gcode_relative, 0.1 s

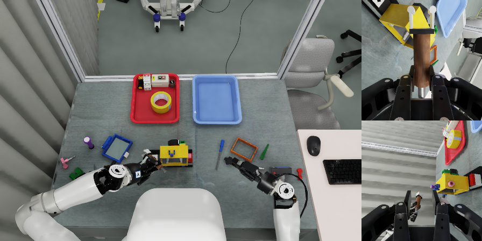R 384 -236 262, 60 80 -8, 7 -15 -99, 38. L 378 71 240, 47 -63 -62, 52 -37 77, 22. Camera -14 -23 1292, 49 0 -87, 1 -100 0

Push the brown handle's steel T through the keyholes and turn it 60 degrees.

T1 G91 G1 X0.9 Y24.0 Z10.2 A2.0 B0.1 C6.0 S37.8
T2 G91 G1 X-4.9 Y-13.0 Z18.8 A-2.1 B-4.4 C-3.3 S0.0
